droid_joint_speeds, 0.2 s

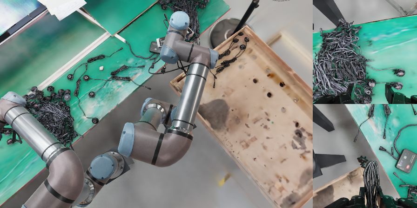R joints 40 -118 119 -91 -89 62, 291 -365 421, 0 0 -100, 93 -36 0, 23. L joints 110 -90 102 -101 -89 20, 408 519 396, -1 0 -100, 0 100 0, 56. Camera -97 -16 1508, 19 -12 -97, -53 -85 0

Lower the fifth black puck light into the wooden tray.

[-0.80, 0.10, 0.26, -0.35, 0.00, -0.80, 1.00, 0.00, 0.00, 0.00, 0.00, 0.00, 0.00, 0.36]
